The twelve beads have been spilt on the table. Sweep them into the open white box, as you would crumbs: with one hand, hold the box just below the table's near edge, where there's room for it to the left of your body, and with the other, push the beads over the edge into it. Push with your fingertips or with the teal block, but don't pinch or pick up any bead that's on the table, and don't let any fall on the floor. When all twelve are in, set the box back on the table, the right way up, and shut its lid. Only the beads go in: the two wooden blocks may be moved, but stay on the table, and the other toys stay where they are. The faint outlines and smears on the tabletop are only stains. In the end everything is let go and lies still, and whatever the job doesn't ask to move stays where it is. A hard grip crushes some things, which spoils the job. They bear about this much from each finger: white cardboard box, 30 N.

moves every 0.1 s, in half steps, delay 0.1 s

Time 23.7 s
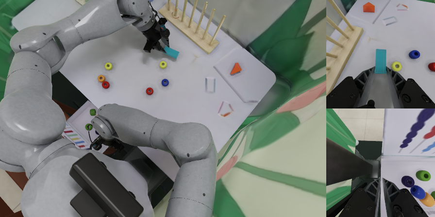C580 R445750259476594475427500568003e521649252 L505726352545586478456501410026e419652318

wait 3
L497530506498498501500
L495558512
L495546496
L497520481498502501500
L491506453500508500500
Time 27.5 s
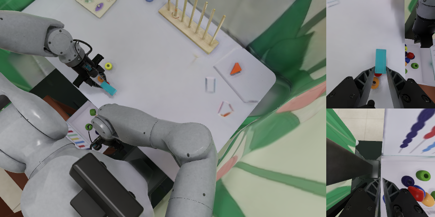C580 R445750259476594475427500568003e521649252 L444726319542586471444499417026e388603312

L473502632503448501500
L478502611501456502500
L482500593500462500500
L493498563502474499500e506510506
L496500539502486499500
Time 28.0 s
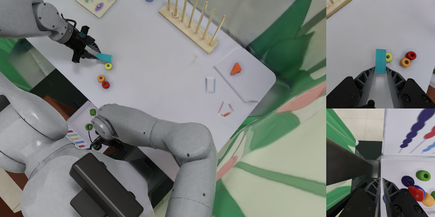C580 R445750259476594475427500568003e521649252 L438726347549587490482499402026e388607312

L496502514
L498502505
L501500502
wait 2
L498526501
L496552500500502500500
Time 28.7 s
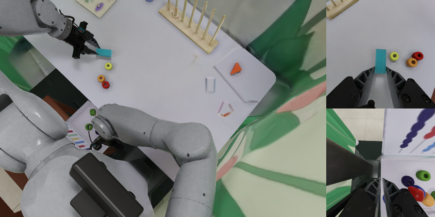C580 R445750259476594475427500568003e521649252 L438727351549587493486500401026e388608313

L501544484
L505520475
L502506449500504500500
L501502425500508500500
L498500406498510501500
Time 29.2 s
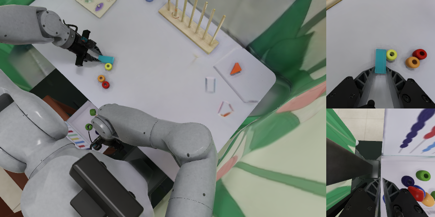C580 R445750259476594475427500568003e521649252 L438734344550586492484501401026e388611313

L495500401499510503500
L494502399499510503500
L494500399498512501500
L491500398497514499500
L491500401498516501500
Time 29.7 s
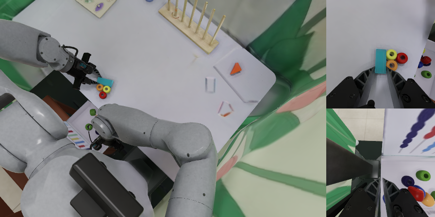C580 R445750259476594475427500568003e521649252 L438734320549587488474501403026e389603313

L489500402496522502500
L491498405498528501500
L492500430498528501500
L495500448498526501500
L503478485500514500500
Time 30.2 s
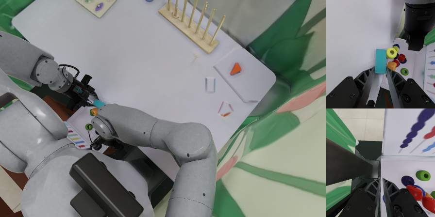C580 R445750259476594475427500568003e521649252 L436734299544587477453500412026e390600314

L510454506
L495458541502508499500e523452506
L478470561502516499500e522468507
L458488588501522502500
L453498604503524501500
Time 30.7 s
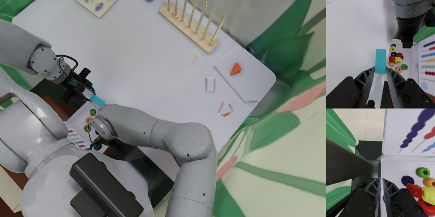C580 R445750259476594475427500568003e521649252 L433726305542586470443499418026e393594314

L454504615504524500500
L454504610503526501500
L463502597504522500500
L472502580504516498500
L483502550502510499500
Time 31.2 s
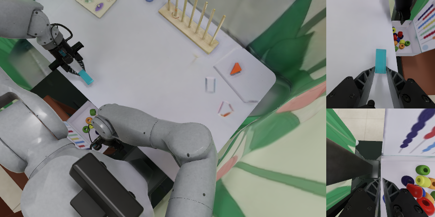C580 R445750259476594475427500568003e521649252 L422726330533586462426499433026e391602315

L493502533
L499500514
L501500506
hold
hold
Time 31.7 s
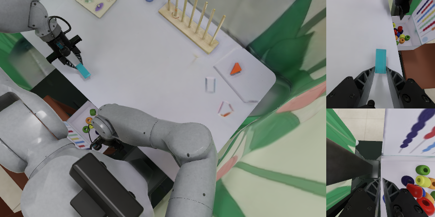C580 R445750259476594475427500568003e522649252 L420726335533587462424500435026e389609314

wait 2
R497488499 L501514506
R495476498 L498528510500502500500
R490446503 L498536510
R491424505e526490498 L501538511
R490406510e530488497 L502530508
R486402507 L504520503
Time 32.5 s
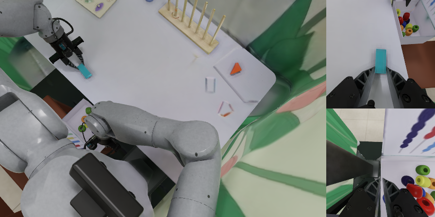C580 R443738259477594475427501568003e524646253 L419734337532587462424500436026e388617313

R499414519 L504508503500500500517
R512430527 L501502502500500500517
R540462545 L499500503502500499511
R558484558e536490490
R575500569e538494487 L494494501
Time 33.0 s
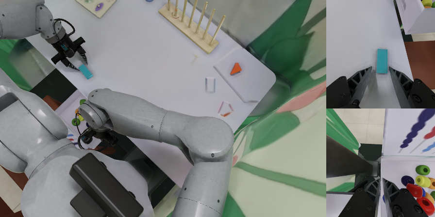C580 R446721265476594474426500567003e530639254 L420735338533587462424501435041e387619312

R577504572 L492488502
R580504573 L489476508
R580504573 L484466513
R577504572 L486452512
R576504571 L492444506
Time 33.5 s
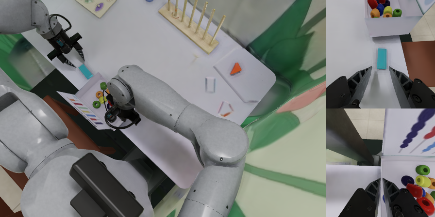C580 R467723284476594474426500567003e535638253 L418728340533586462424501435041e389612313

R559516555 L504436495500498500500
R541530539 L515430485500496500500
R518530517 L516426478499496503500
R505522504e495502503 L518424479501496502500
R497510499501500502524e499496503 L519424481501496502500
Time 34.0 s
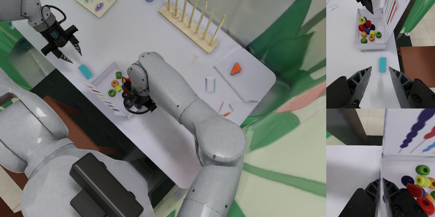C580 R476727293476594475427500568003e535638253 L422712337535586463426501433041e394594314

R502504499502500499524 L521424480501496502500
R503500501500500500515 L522424482502496499500
R504500500 L522424482502494499500
R506490503 L524430473
R509478504 L527438465503496501500e501446450
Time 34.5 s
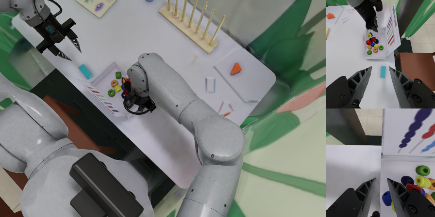C580 R476728293476594475427499568026e535636253 L429691331537586465429502429041e400574307

R514454513 L530456455e490460451
R521436518 L534470448
R534442505502500499505 L532486445
R544458486502500499505 L526496443
R567470455502502499512e571452467 L525502441
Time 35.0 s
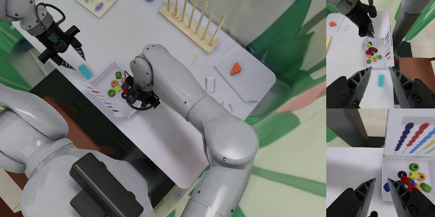C580 R480716294476594475427499568029e541631252 L435685320537587467430502428041e400565298

R583472438500502500510e586442452 L526504443
R603472430500500496515 L520502453
R600470429501502497510 L516500462
R584476437500502500511 L509502479
R570482449500502500507 L507502487
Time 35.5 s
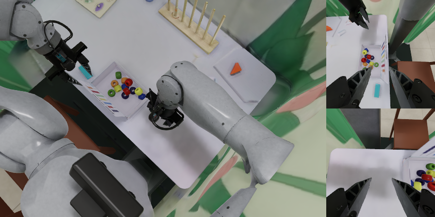C580 R499709278476594475427499568049e559620239 L441686308537587467430502429041e401562294

R547488468500502500506e529470464 L503500496
R527492483e513474482
R514496493
R505498497
hold
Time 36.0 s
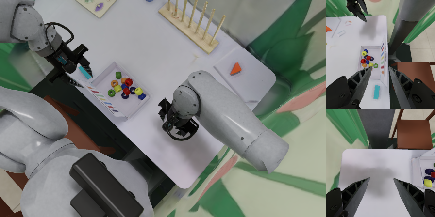C580 R507707272475594476427499568056e565615232 L441686307537587467430502429041e401562294

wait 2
L495514496
L492528493501500497500
L486546487
L484558486503500496500
L504540503496500502494
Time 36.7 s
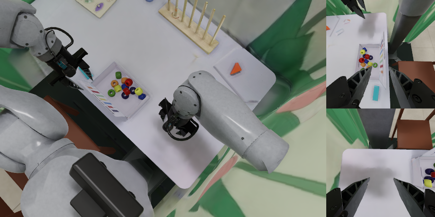C580 R508707272475594476427499568056e565615232 L439693306538587468430505429041e399566298

L522518520489498508494
L547516550479500520489
L563524564469502530492
L573538565469502528495
L561544547476502519500
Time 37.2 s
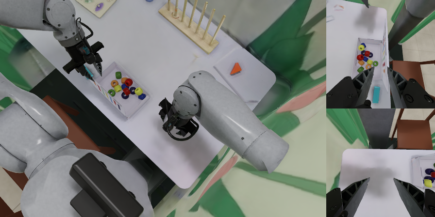C580 R508707272475594475427499568056e565615232 L447699315522585453431479430029e399582312

L541534530483496511500
L529540525483494511500e565546549
L525552525480498517500e620524563
L517560520483502520500
L514556518488504515500
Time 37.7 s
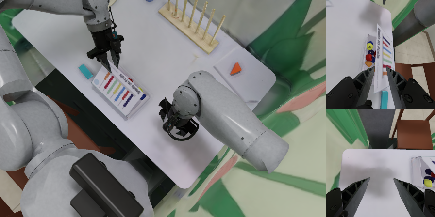C580 R508707272475594475427499568056e565615232 L458709324512579440437459434028e411601326

L517536518493502508500
L522524525
L529490530507496496509
L532462535514492493509
L538440538520488487517e465450485
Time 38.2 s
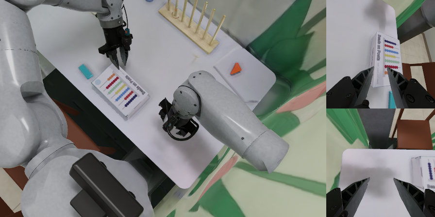C580 R508707272475594475427499568056e565615232 L463713331510579439439457434034e424605330

L538432538522486486513e455448479
L527446526516490492510
L517468516508496494500
L506488506
L501496502
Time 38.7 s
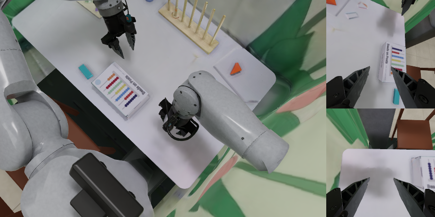C580 R508707272475594475427499568056e565615232 L471701338521585451441471425051e417596327

hold
hold
hold
hold
hold
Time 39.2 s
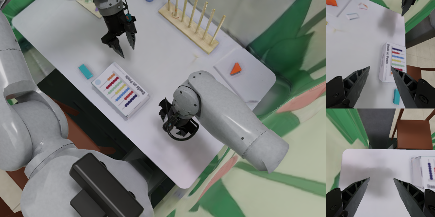C580 R508707272475594475427499568056e565615232 L471701338521585451441471425051e416596327

hold
hold
hold
hold
hold
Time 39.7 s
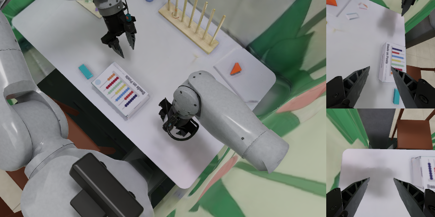C580 R508707272475594475427499568056e565615232 L470701337521585451441471425051e416596327

hold
hold
hold
hold
hold
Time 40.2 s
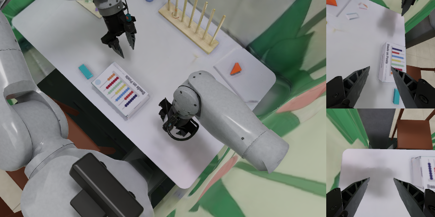C580 R508707272475594475427499568056e565615232 L470701337521585451441471425051e416596327

done
